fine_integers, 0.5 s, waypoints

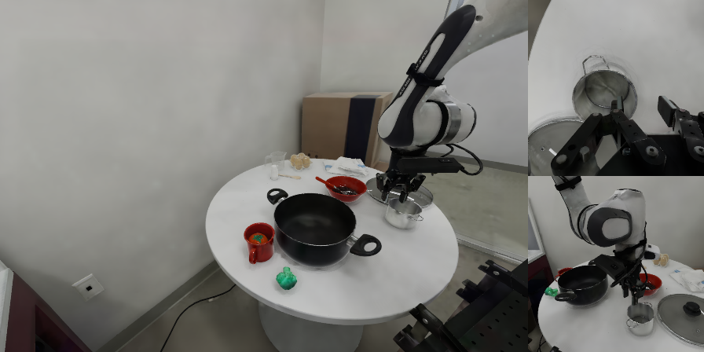R 469 -181 100, -2 2 -100, 48 88 1, 45. Camera 137 403 501, 82 -33 -47, -40 -91 -7
46899,-18130,10031,-7656,-30228,-216,4542

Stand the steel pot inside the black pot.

47626,-18570,5730,-7673,-30397,-102,4545
